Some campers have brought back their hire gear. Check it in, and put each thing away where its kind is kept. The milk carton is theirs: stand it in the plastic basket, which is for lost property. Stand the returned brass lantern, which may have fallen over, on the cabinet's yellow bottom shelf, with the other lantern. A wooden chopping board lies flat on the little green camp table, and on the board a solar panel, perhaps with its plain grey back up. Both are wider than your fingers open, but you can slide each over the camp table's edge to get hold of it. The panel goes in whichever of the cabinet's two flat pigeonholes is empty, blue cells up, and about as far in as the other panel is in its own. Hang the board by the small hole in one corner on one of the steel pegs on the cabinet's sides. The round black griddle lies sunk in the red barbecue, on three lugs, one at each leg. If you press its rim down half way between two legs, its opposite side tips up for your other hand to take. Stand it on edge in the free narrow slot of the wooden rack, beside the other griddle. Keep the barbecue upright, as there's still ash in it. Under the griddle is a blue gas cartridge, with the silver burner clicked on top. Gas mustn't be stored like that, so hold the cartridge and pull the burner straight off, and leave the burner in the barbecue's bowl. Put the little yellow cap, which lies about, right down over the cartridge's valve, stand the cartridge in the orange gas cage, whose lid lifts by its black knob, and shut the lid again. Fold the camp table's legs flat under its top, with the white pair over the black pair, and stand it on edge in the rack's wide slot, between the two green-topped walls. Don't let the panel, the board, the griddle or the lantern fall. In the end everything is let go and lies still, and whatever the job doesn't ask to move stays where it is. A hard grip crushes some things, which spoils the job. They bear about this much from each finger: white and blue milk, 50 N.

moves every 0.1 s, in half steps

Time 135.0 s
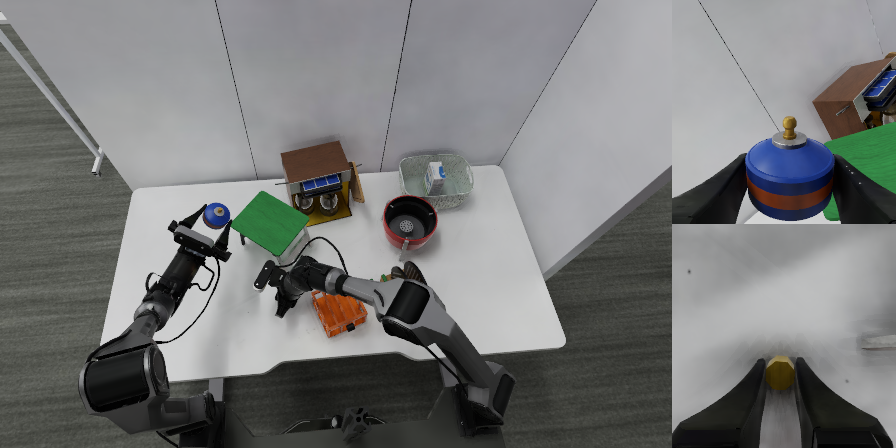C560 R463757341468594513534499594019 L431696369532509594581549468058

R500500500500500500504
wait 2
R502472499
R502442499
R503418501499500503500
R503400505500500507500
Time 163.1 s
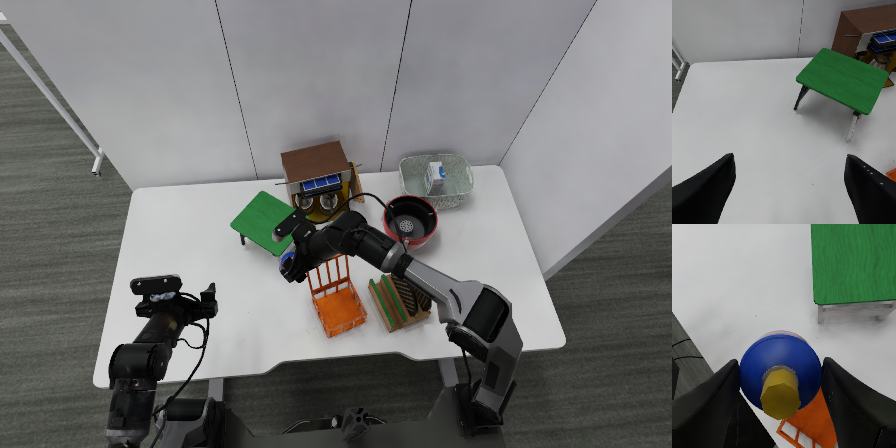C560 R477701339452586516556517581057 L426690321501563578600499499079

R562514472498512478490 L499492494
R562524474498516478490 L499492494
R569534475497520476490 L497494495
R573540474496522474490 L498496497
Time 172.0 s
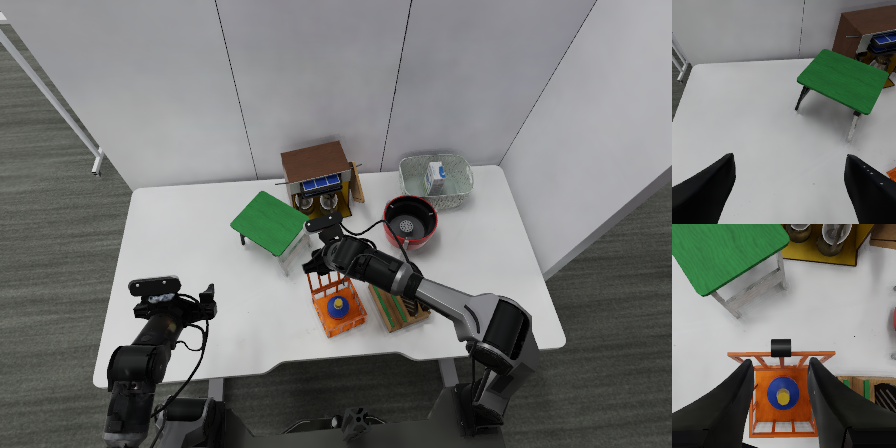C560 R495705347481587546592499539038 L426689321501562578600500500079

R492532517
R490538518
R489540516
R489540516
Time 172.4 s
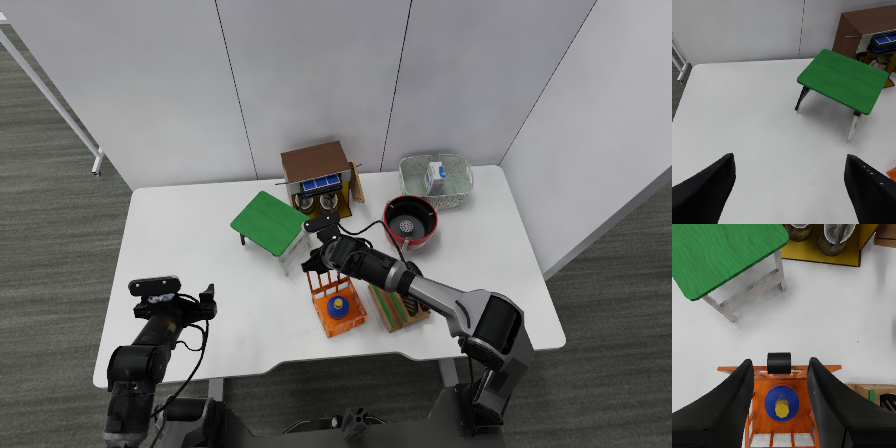C560 R493710350482587546592499540038 L426689321501562578600500500079

R491528512
R494516506
R498506501
R497504499
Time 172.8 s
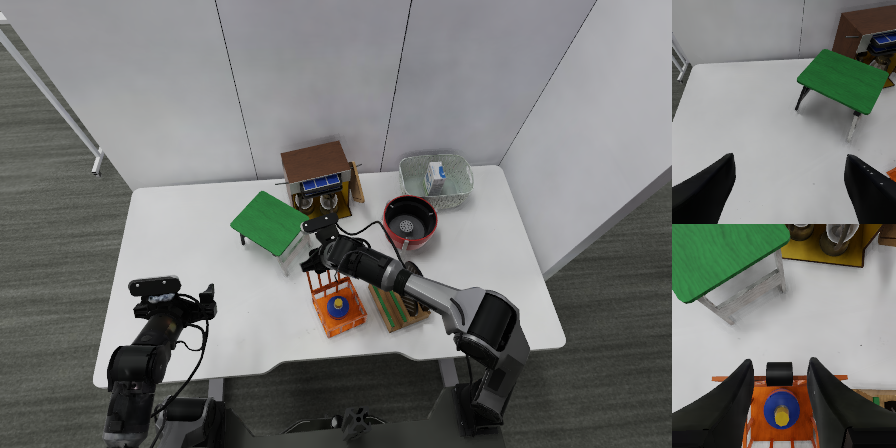C560 R493713351481587546592498540038 L426689321501562578600500500079

R497504499500500500495
R499504498500500500495
R499502498500500500490
R499502498500500500490
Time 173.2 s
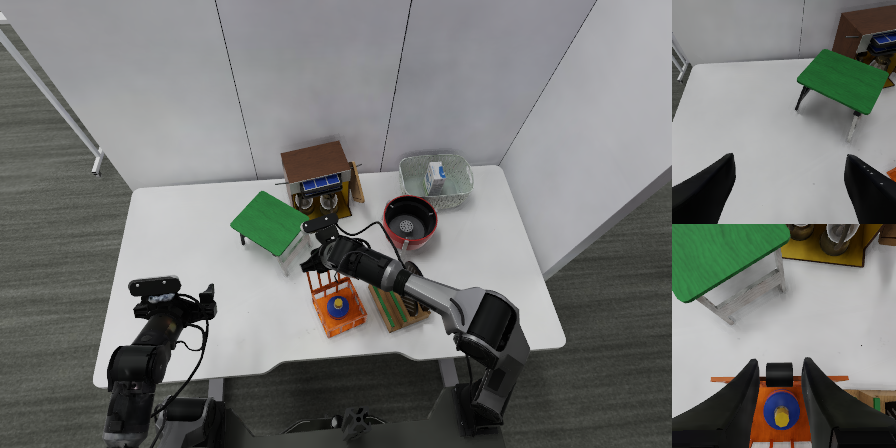C560 R493713351481587546592498540028 L426689321501562578600500500079

R499500498500500500490
R499500498500500500490
R499500498500500500490
R500500500500500500491
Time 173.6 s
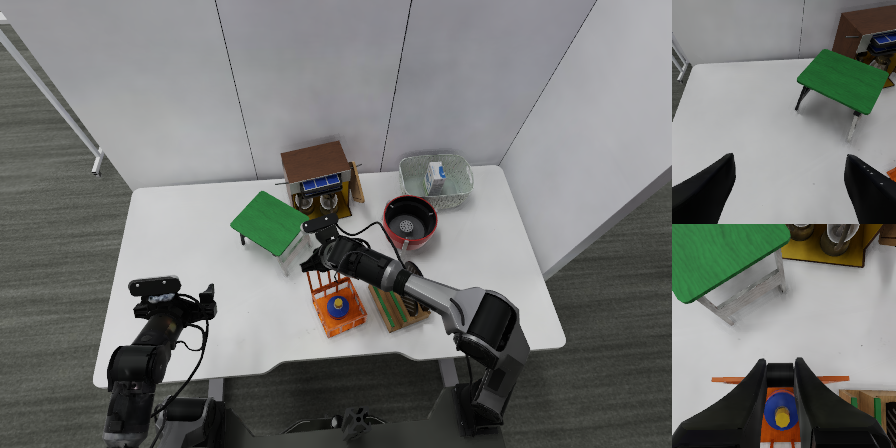C560 R493713352481587546592499540018 L426689321501562578600500500079

R500500500500500500495
R500500500500500500495
R509498476497500499495
R517494455496500498505
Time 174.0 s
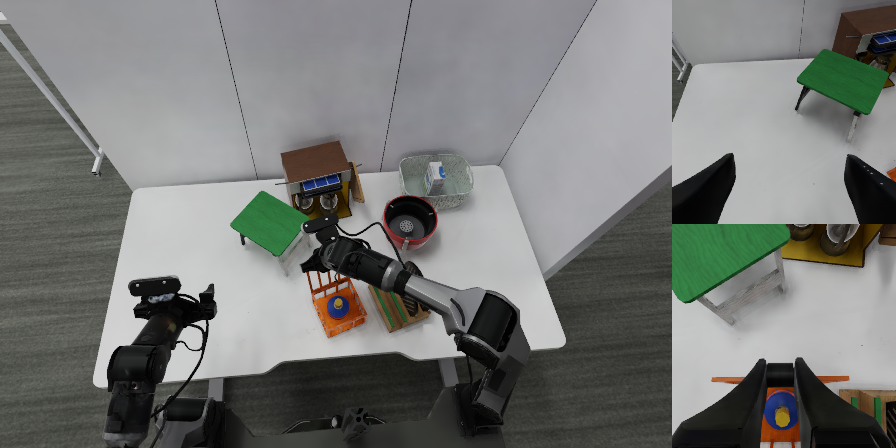C560 R493713351481587546592499540018 L426689321501562578600500500079

R527498437495500496500
R533502426493500497500
R535510423492500495500
R533516424492500495500
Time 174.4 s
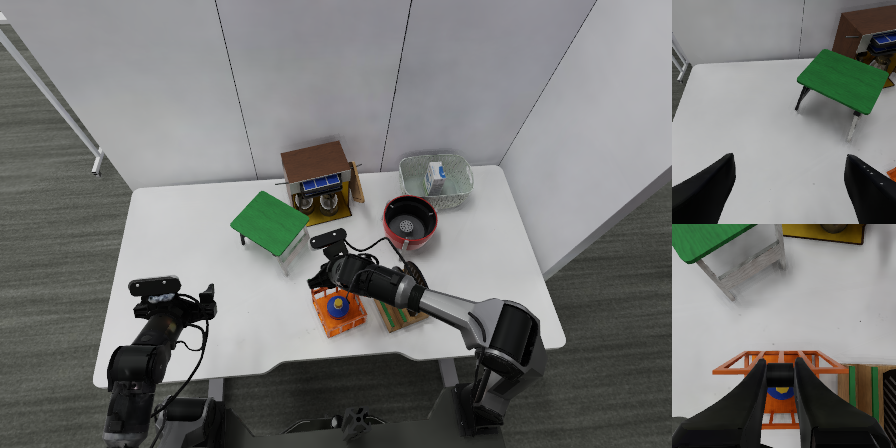C560 R498713340482588545592499540018 L426689321501562578600500500079

R533526426492500495500
R532532429492500495500
R529540436493500497500
R526544442493500497500
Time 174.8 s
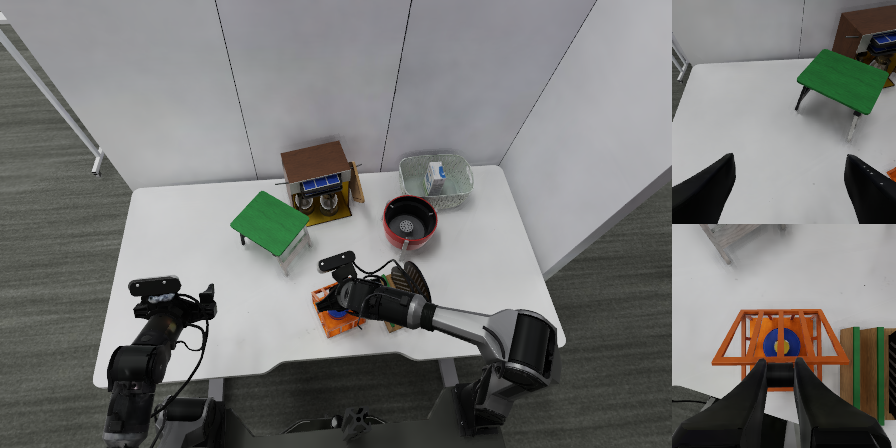C560 R503718329484590541592499539018 L426689321501562578600500500079

R523548449493500497500
R521552454
R518558461496498498500
R515560467
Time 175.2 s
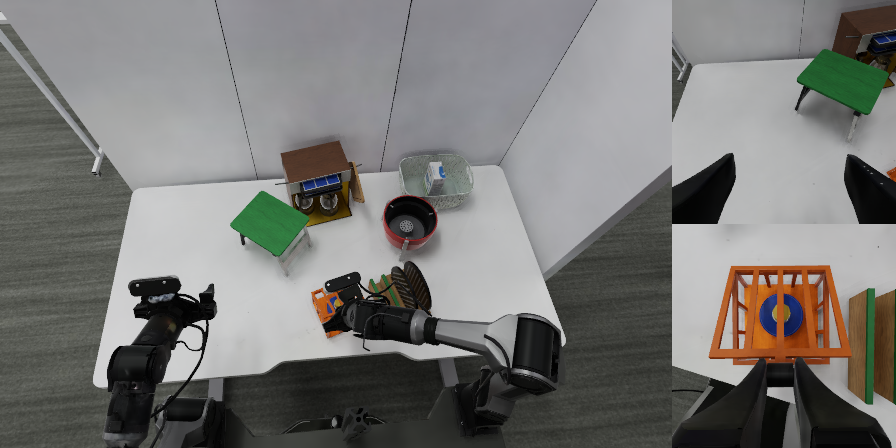C560 R506728321485591538592499539018 L426689321501562578600500500079

R509536480
R508536486497500499500
R507540489
R506544487
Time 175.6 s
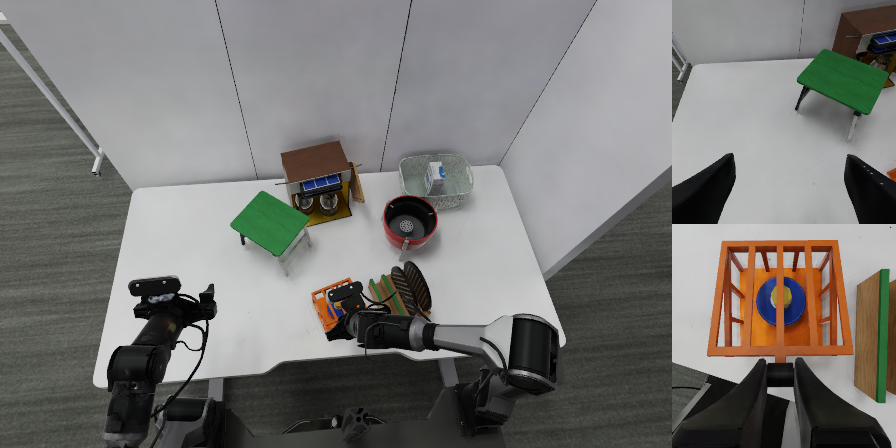C560 R507734318485592537592499540018 L426689321501562578600500500079

R505532492
R502526496497500499500
R502524499
R502524499
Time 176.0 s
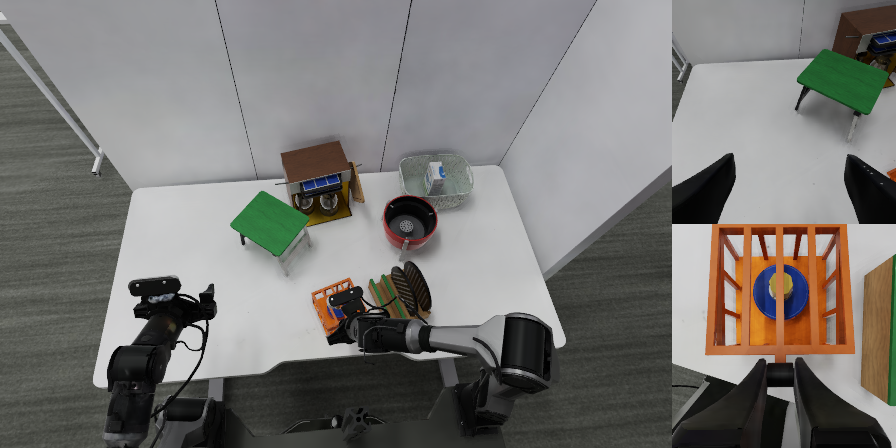C560 R508738317485592536592499540018 L426689321501562578600500500079

R501524497499500498500
R502522499
R502520499499500498500
R500520500
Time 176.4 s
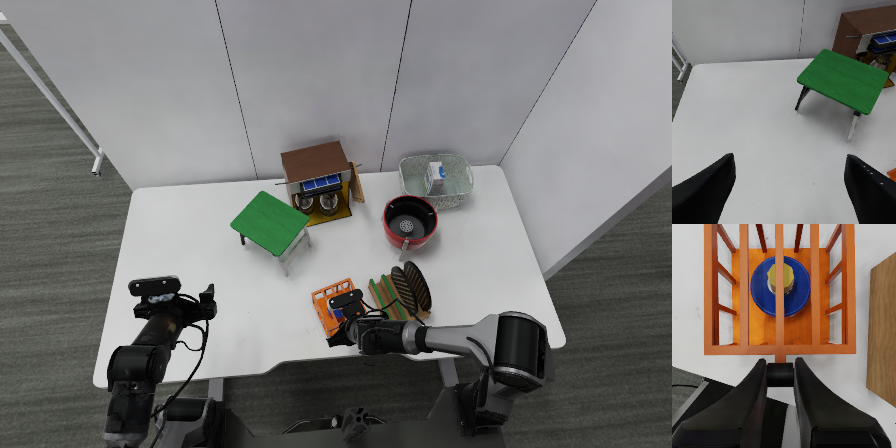C560 R508741317486592536592499540018 L426689321501562578600500500079

R500516500
R500510500
R502506499
R502506499
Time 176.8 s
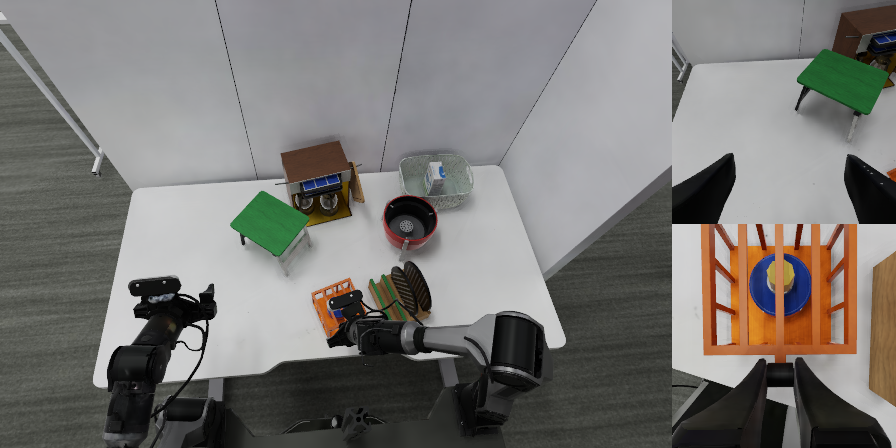C560 R508742317486592536592499540018 L426689321501562578600500500079

R500506500
R502506499
R503504501
R500504500
R500504500
R501504502
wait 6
R500502500497500499517
R500504500497500499517
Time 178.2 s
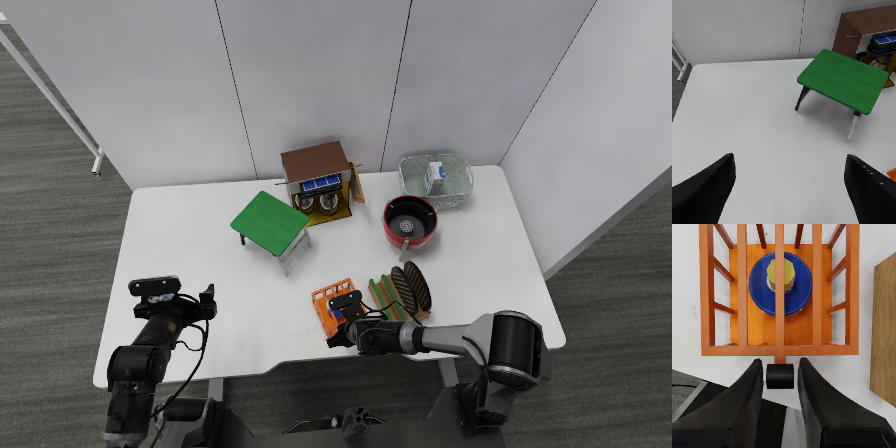C560 R508744317486593535592498540028 L426689321501562578600500500079

R502500499499500498510
R502492499
R502492499
R500492500
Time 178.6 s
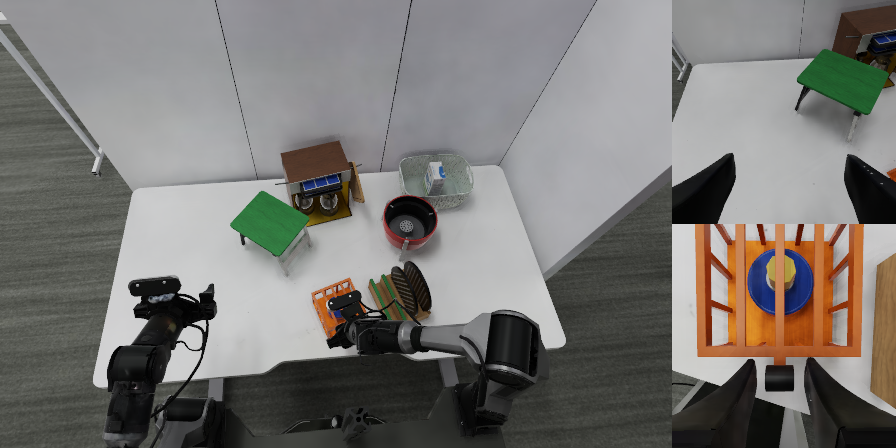C560 R508744317487593535591498540034 L426689321501562578600500500079

R500492500
R498492501
R498492501
R502468492
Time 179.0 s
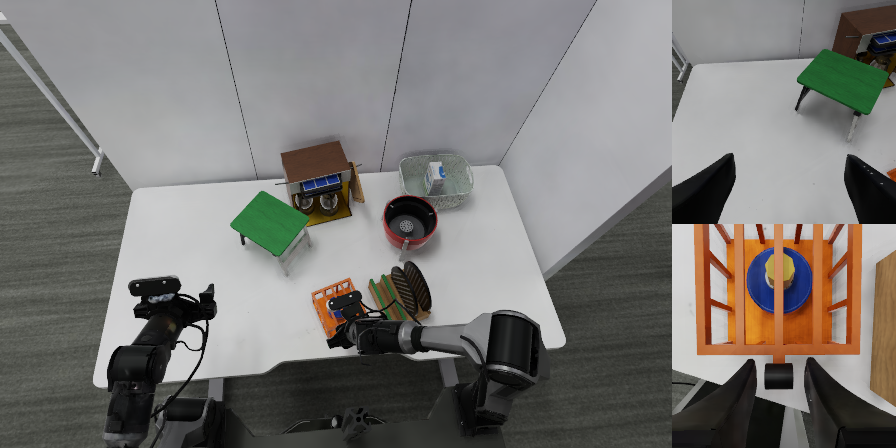C560 R508744317487593535592498540034 L426689321501562578600500500079

R505446481
R507424484499504510500
R508416490498506520500
R496428512495510531500
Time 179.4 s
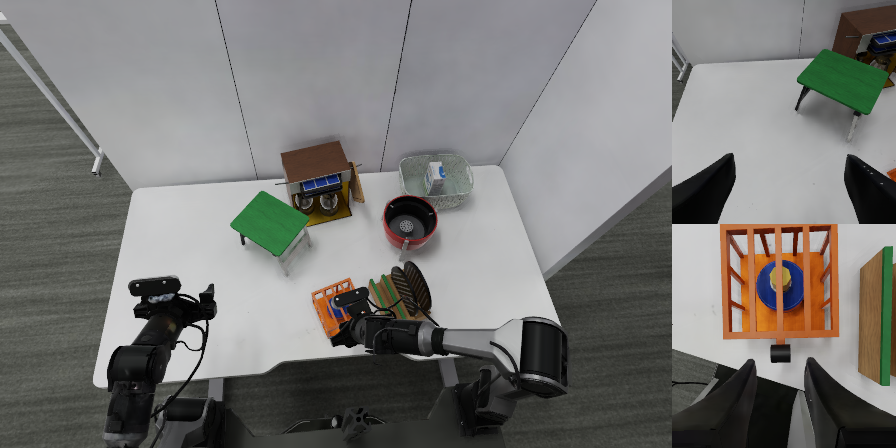C560 R509732315481592535593505537034 L426689321500562578600500500079

R484444531495514538500
R474462546494516541500
R461468552495516545500
R459476555497516546500
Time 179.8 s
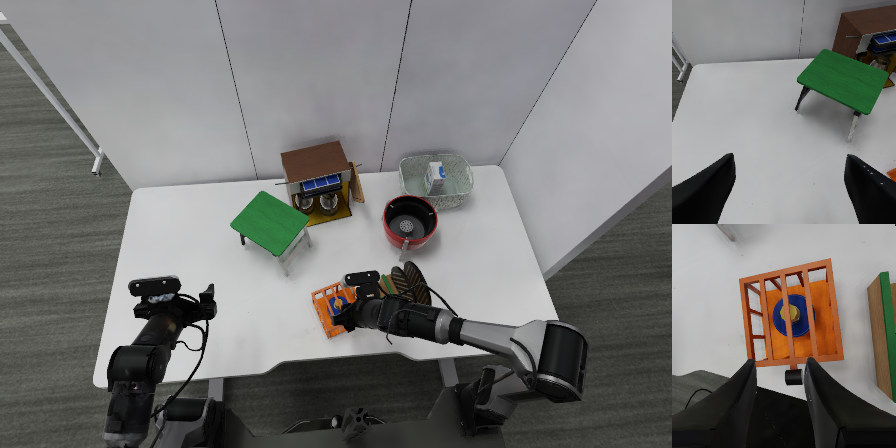C560 R506725322465587534593526527034 L426689321500562578600500500079

R459478555497518546500
R459482555499518545500
R459484555499518545500
R457490556498520543500
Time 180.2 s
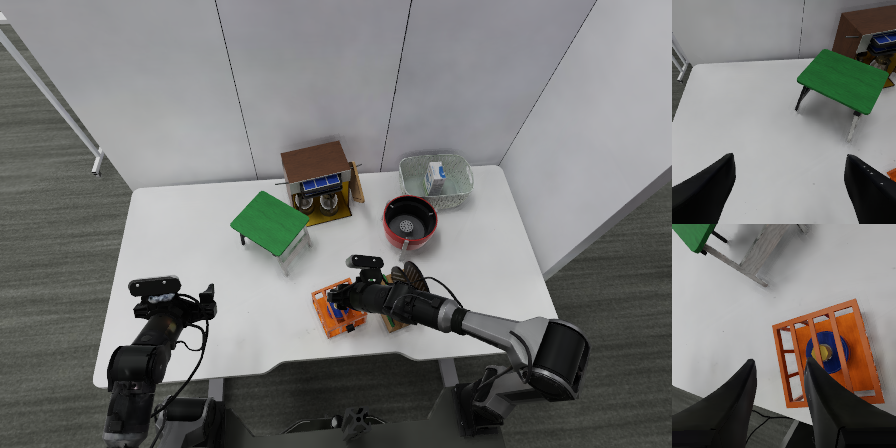C560 R500721331448576539585549517034 L426689321500562578600500500079

R458492558500522542500
R460492557500522542500
R463492558500524542500
R463492558500526542500
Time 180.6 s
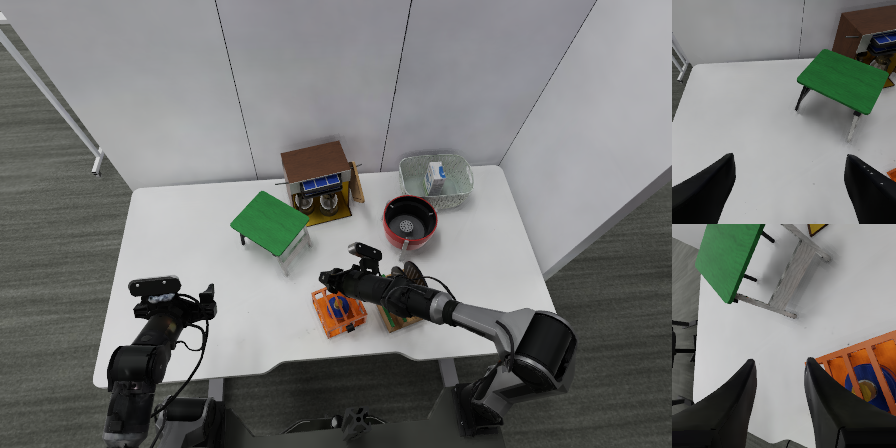C560 R494719341437563546573568507034 L426689321500562578600500500079

R464490557502528541500
R466488556503528540500
R469488556505530539500
R468488555507530538500
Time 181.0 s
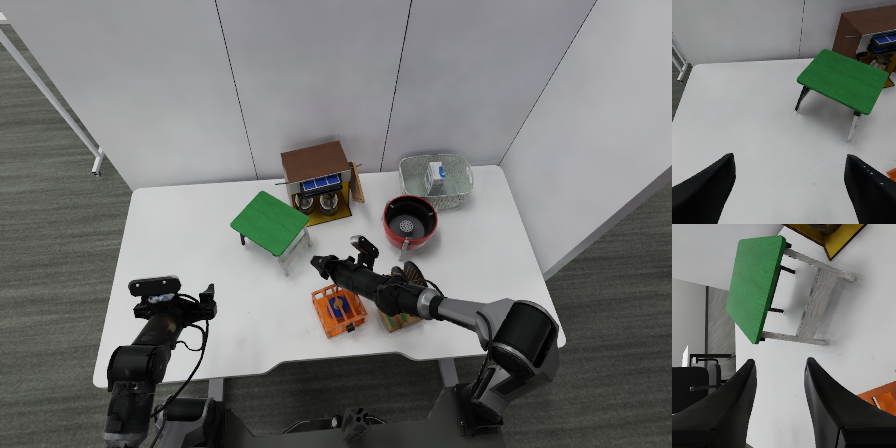C560 R489717349434548557556582496034 L426689321500562578600500500079

R467484553507530538500
R466482551508532537500
R465482550508532537500
R466486549508532537500
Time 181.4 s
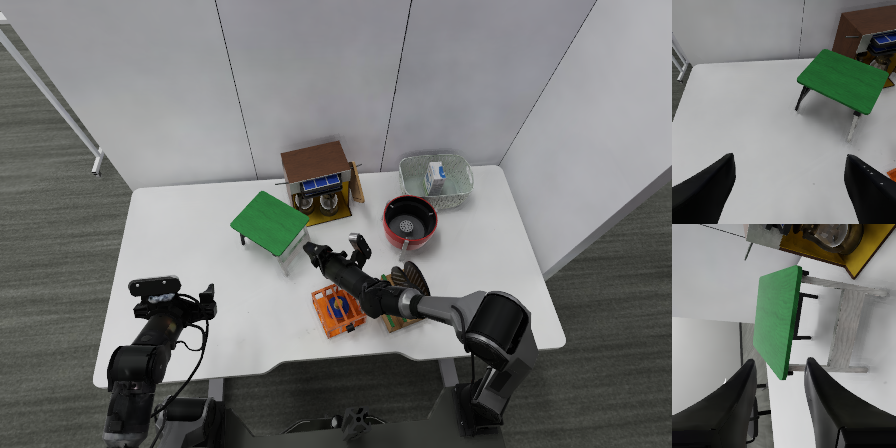C560 R483715358438532571535593489034 L426689321500562578600500500079

R471490548508534537500
R473502544510534536500
R476510541510534536500
R484510528508524525500
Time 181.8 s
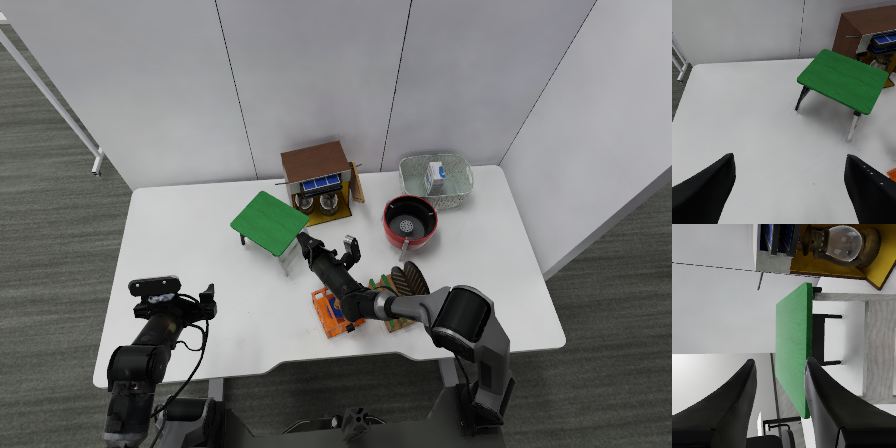C560 R479717364446520582518598489034 L426689321500562578600500500079

R489516521507518519500
R490518515506514513500
R490520511506512513500
R494518509506510510500
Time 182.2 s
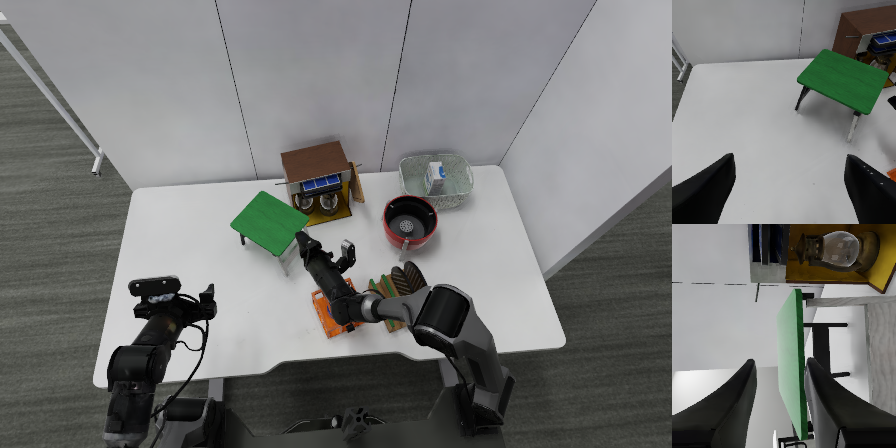C560 R478720366451515586511599489034 L426689321500562578600500500079

R494516509505510509500
R495514508505508509500
R494514506505508509500
R494514506505508509500
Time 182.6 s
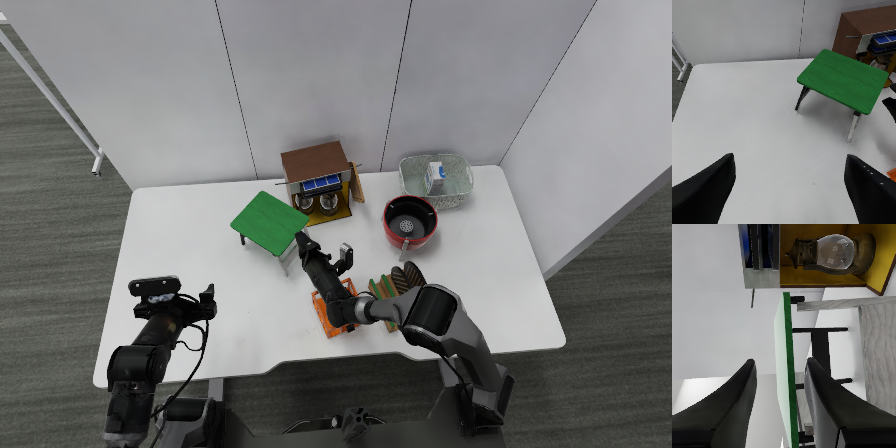C560 R477723368454512588506599490034 L426689321500562578600500500079

R495510503506506506500
R497506502505504504500
hold
hold
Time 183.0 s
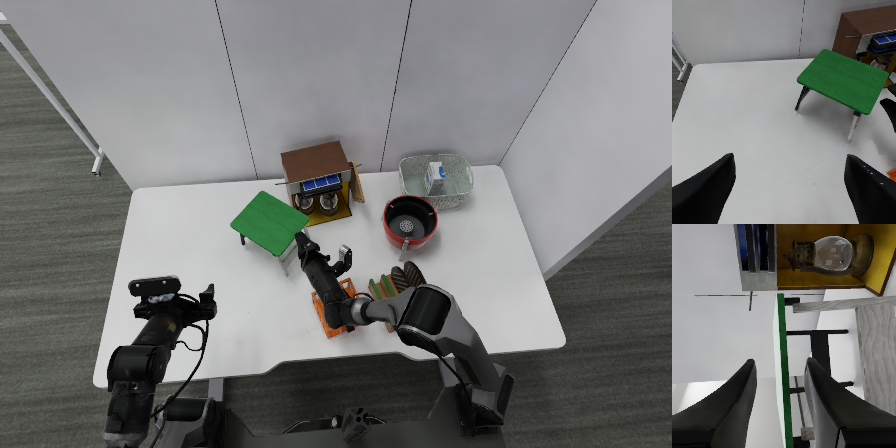C560 R477724368456511589505599491034 L426689321500562578600500500079

hold
hold
hold
hold
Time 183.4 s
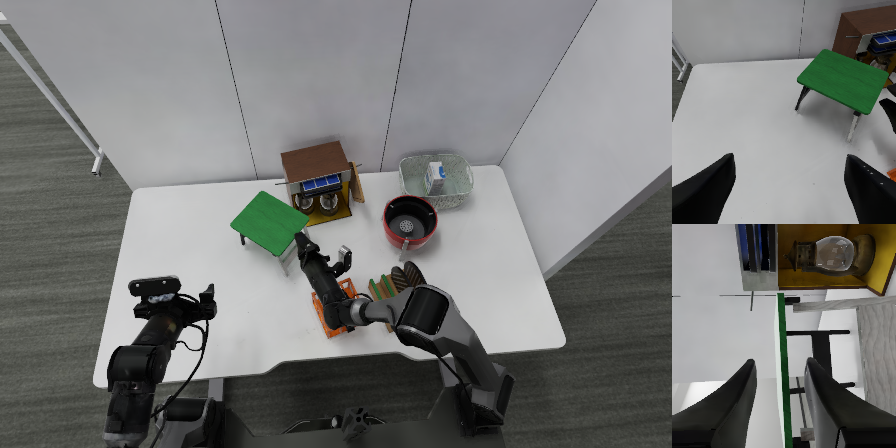C560 R477724368456509589504600492034 L426689321500562578600500500079

hold
hold
hold
R491502520
R484502540
